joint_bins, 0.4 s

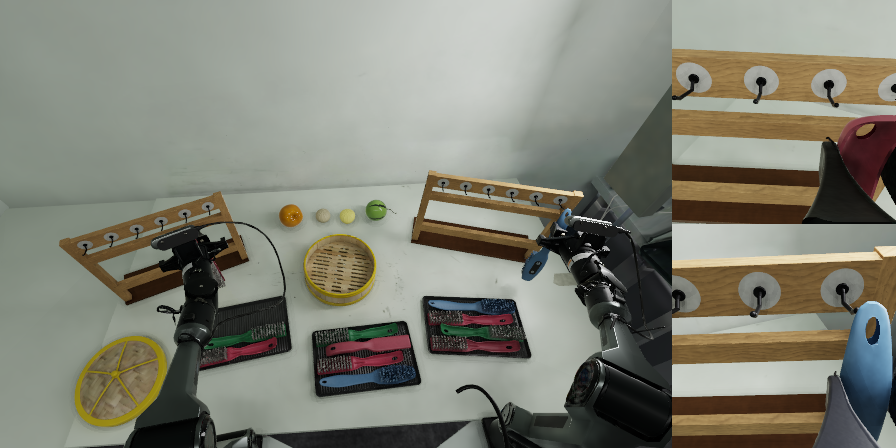R joints -35 83 -52 -71 -19 65, 397 -492 261, 91 -26 -33, -28 -96 -3, 28. L joints 7 76 -52 -77 -16 71, 416 404 289, 88 37 -28, 39 -92 0, 28. Camera -71 74 926, 62 -2 -79, -6 -100 -2

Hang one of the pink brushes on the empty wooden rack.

128 128 128 128 128 128 30 124 137 118 105 120 150 29
